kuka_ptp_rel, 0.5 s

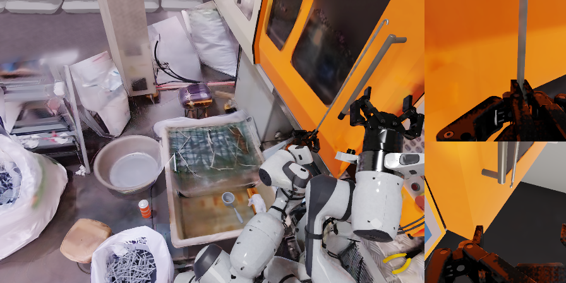R joints -24 -53 2 -98 -6 161 4, 206 -251 1424, 82 -37 43, 40 91 0, 87. L joints -7 -19 -40 -104 -102 171 91, 435 -311 1047, 59 -80 1, 80 59 5, 7. Camera -219 252 1748, 67 -13 -73, -12 -99 6

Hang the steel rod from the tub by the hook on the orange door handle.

L: PTP_REL {A1 1.05, A2 6.23, A3 -7.39, A4 6.05, A5 -2.87, A6 7.26, A7 5.95}
L: GRIP(0.2)
